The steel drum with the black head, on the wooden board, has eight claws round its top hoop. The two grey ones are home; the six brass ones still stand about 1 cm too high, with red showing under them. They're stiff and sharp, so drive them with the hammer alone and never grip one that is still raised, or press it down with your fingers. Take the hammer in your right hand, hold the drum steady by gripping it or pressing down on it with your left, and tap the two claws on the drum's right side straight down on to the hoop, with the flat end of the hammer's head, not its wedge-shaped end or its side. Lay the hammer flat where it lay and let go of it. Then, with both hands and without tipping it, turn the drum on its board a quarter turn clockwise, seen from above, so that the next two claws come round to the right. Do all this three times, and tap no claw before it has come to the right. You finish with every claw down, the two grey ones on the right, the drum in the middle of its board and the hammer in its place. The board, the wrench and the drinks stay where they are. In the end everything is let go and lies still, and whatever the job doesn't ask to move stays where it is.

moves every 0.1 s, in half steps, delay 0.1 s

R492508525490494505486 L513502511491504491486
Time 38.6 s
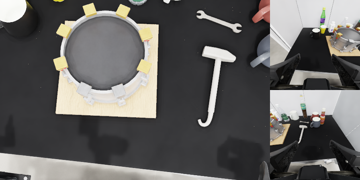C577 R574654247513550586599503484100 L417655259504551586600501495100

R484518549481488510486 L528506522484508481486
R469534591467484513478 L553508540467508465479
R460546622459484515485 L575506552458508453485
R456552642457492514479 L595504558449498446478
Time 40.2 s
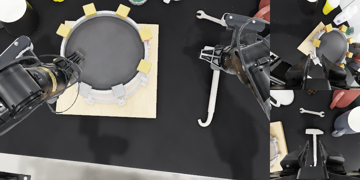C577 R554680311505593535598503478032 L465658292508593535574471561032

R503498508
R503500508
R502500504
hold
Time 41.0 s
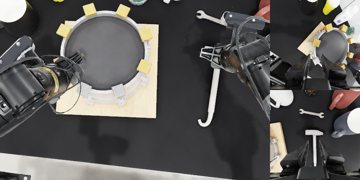C577 R554680312506593536598502479032 L466658292507593535574472561032

hold
R500526502500498498500 L502514502496498504500
R502552506 L502528506493498509500
R502578506 L503538508491498513500
R502592502 L503540508493498513500
R502582500 L501532508495496510500
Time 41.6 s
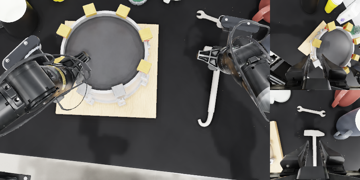C577 R554689313507593535598501480032 L466663293501595532575478562032

R502566500502498500500 L500528506495496506500
R502548498 L498522506496498504500
R502538498 L498518506496498504500
R502530496 L498514504
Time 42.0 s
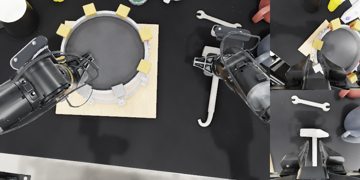C577 R554698313507593536598500480032 L467667294497596529575483564032

R502524496 L496512504496498504500
R502516496500500502491 L496506504498498502490
R502510496500500502491 L496504504500498500490
R502508496500500502495 L496502504500498500495
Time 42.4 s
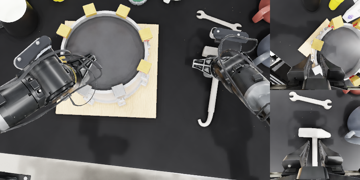C577 R554700313507593537598500481024 L467669294495596528575485564023

R503508494 L496500504
R503508494 L496500504
R504506496 L496500504
R504504498498500500477 L496500502500498500478
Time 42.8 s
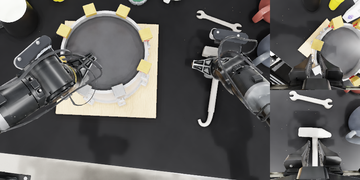C577 R554701313506593537598501481023 L467669294495596528575485564023

R504504496498500500477 L498500502500500500478
R502504496498500500486 L500500502500500500491
R502504496498500500486 L498500500500500500493
R502502496498502500486 L500500500500500500492
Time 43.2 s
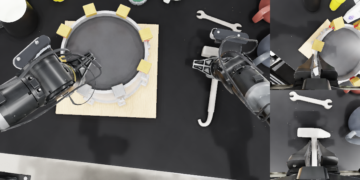C577 R554701313506593537598501481016 L466669294495596528575485565009

R502502496 L500500500500500500492
R502482498
R502462498
R494424498504484496490
R486386503509468491490
R471372514523446486490
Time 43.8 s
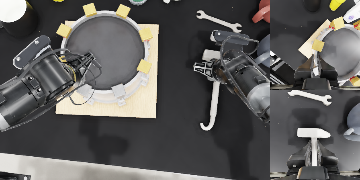C577 R555698308507595530599497486016 L466669294495596528575485565009

R458370530535430485490
R451382534541422483490
R450394530543420480490
R450400530546422478490
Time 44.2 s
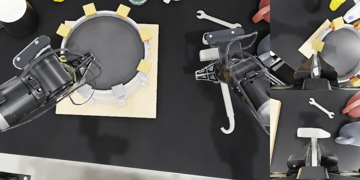C577 R551686309501591541596488524016 L466669294495596528575485565009

R450400532550422474490
R451394540556424473490
R449388544560424473490
R446382549564428473490
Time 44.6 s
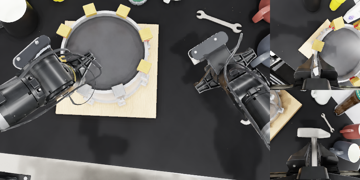C577 R547679310494584555577469556016 L466669294495596528575485565009

R442378549568428474490
R436374549572430476490
R432368550574430478490
R426364550577432480490
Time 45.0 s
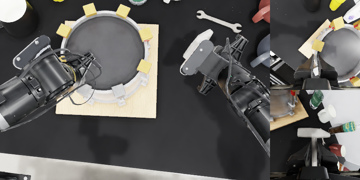C577 R541672314483570570546443568016 L466669294495596528575485565009

R424360546579434481490
R419354543583436483490
R419352539585438487490
R411350535590440491490
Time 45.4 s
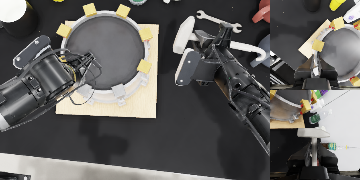C577 R532661320465550579513419557016 L466669294495596528575485565009

R404350530588442497490
R407358520582448499490
R413364513577454504490
R431380510567466509490
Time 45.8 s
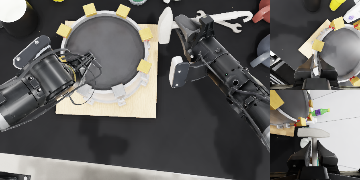C577 R520654324445528578495405531016 L466669294495596528575485565009

R444396505557474511490
R462404503543482514490
R474408502533488515490
R482408499527492516490
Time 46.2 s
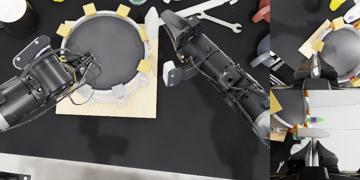C577 R515653325437519576491402517016 L466669294495596528575485565009

R484406499525494516490
R486408501525494516490
R486408499525494516490
R488416499523496514490
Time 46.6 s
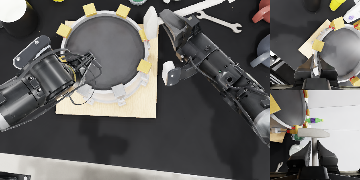C577 R514650325436515575493401514016 L466669294495596528575485565009

R492434497517496511490
R494460497511498507490
R496484498
hold
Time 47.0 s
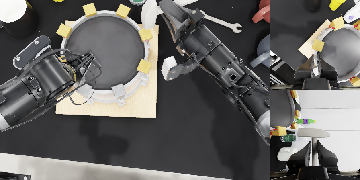C577 R513641326435505575498400505016 L466669294495596528575485565009

R500506500
R500506500
R500506500
R500506500
R500506500
R500504500
R500504500
R500504500
R500504500
R498500498502500502490
R496496494507502507490
R496586494506502505490
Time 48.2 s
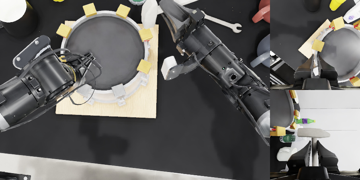C577 R513640326435504576499400504016 L466669294495596528575485565009

R498678496504500506490
R500574498
R504426496
R504386496
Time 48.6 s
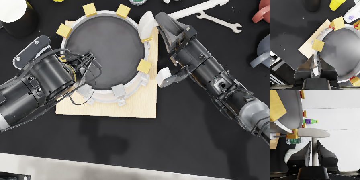C577 R513652325435503576501400505016 L466669294495596528575485565009

R502410496
R498560494
R496696496
R498588498498500494490
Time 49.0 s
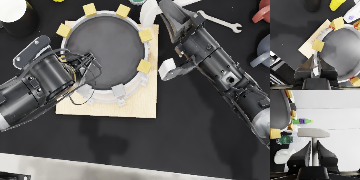C577 R512649326434497575505400500016 L466669294495596528575485565009

R504424496496502494490
R502380450498500494490
R496410404
R490468382
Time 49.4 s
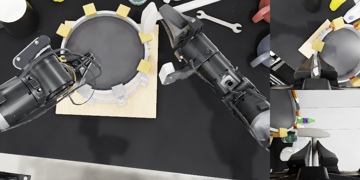C577 R513639320436498577503400500016 L466669294495596528575485565009

R491514386
R498522432494500497490
R504512470
R502592494498502496490
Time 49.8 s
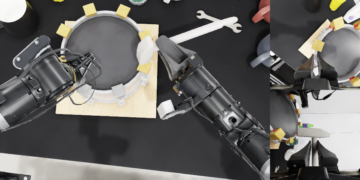C577 R511641305434501575501400503016 L466669294495596528575485565009

R500678500495502492490
R502572498498500494490
R505420494502500500490
R505388494
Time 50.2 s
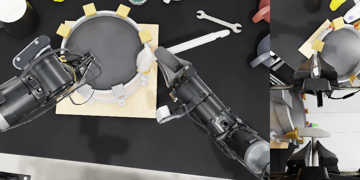C577 R512652306436504576500400505016 L466669294495596528575485565009

R500418496506498502490
R496568498498498496490
R494700502487498487490
R498588498493498493490
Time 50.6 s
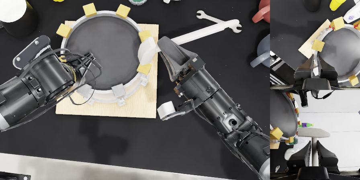C577 R511650306435501576502400503016 L466669294495596528575485565009

R505418490502500500490
R518390495490504505490
R526432504481510510490
R543508509457518516490
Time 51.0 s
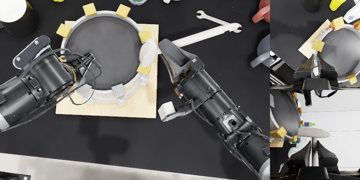C577 R514640306437501578505400506016 L466669294495596528575485565009

R557558513437524517490
R568566517428532522490
R572560516428538528490
R569550514432542530490
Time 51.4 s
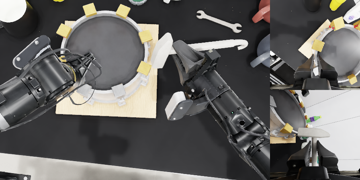C577 R523651306449527582518410541016 L466669294495596528575485565009

R567544513434544532490
R563542509438548531490
R561544507438550531490
R557544505440552529490
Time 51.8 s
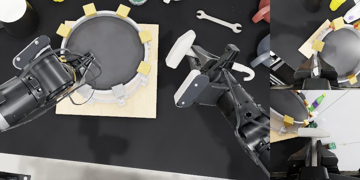C577 R532659307464549579545435561016 L466669294495596528575485565009

R554544504440554531490
R551546506442558529490
R551552506444558525490
R547552508446562525490
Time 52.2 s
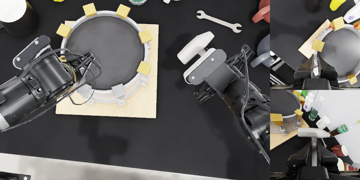C577 R539664307476567570574466558016 L466669294495596528575485565009

R549548510448564522490
R549544512452568522490
R551542514453572520490
R553544516455576518490
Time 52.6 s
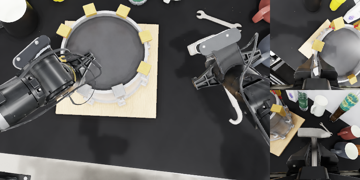C577 R544669309489581557594490533016 L466669294495596528575485565009

R555548515457578516490
R553550512465570511490
R553552508468564507490
R544556502476546502490
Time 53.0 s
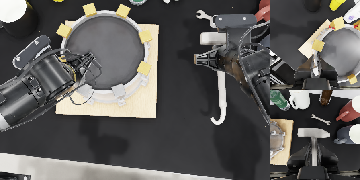C577 R550675313499590544600504494016 L466669294495596528575485565009

R538558499482534497490
R532542495487518493490
R526528494491508491490
R524518494493502491490
